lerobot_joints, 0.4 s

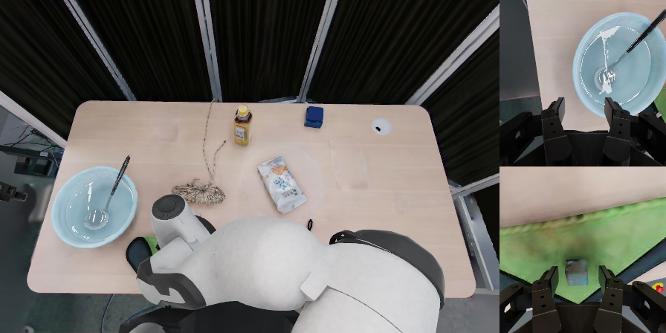R joints 21 26 33 -133 5 148 19, 239 181 46, -30 8 -95, -27 -96 0, 48. L joints 31 6 17 -120 -13 115 10, 367 605 230, -1 -25 -97, -1 -97 25, 48. Camera 215 -20 912, 37 2 -93, 6 -100 1
{"right_j1.pos": 21.0, "right_j2.pos": 26.0, "right_j3.pos": 33.1, "right_j4.pos": -133.2, "right_j5.pos": 5.3, "right_j6.pos": 148.2, "right_j7.pos": 18.6, "right_grip.pos": 57, "left_j1.pos": 31.1, "left_j2.pos": 6.5, "left_j3.pos": 17.1, "left_j4.pos": -120.5, "left_j5.pos": -12.5, "left_j6.pos": 114.5, "left_j7.pos": 10.4, "left_grip.pos": 57}

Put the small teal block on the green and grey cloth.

{"right_j1.pos": 20.1, "right_j2.pos": 24.5, "right_j3.pos": 33.9, "right_j4.pos": -133.3, "right_j5.pos": 6.2, "right_j6.pos": 146.9, "right_j7.pos": 18.0, "right_grip.pos": 57, "left_j1.pos": 31.1, "left_j2.pos": 6.5, "left_j3.pos": 17.1, "left_j4.pos": -120.5, "left_j5.pos": -12.5, "left_j6.pos": 114.5, "left_j7.pos": 10.4, "left_grip.pos": 57}
